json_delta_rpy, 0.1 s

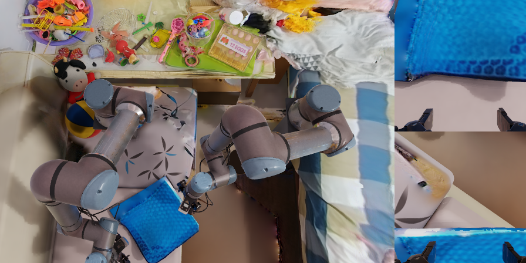R -358 100 474, -18 25 -95, -82 -57 0, 88. L -586 387 469, 7 -6 -100, -74 -68 -1, 87. Camera -435 43 2004, 26 1 -97, 2 -100 0

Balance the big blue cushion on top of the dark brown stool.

{"right": {"position": {"x": 0.5, "y": -0.1, "z": 0.3}}, "left": {"grip": 1.00}}
